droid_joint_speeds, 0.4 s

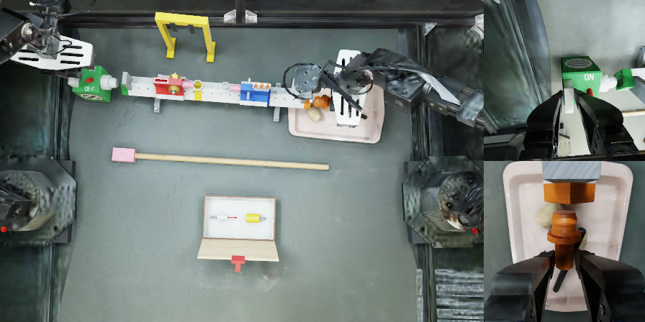R joints -44 4 29 5 53 -41, 218 -211 64, -1 7 -100, 100 -8 -2, 17. L joints 67 -5 33 0 62 -20, 266 353 97, 0 -1 -100, -7 -100 0, 12. Camera -1 4 897, 10 -1 -99, 0 -100 1

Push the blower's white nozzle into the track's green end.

[0.00, 0.00, 0.00, 0.00, 0.00, 0.00, 1.00, -0.11, 0.04, -0.03, 0.00, -0.01, -0.11, 1.00]
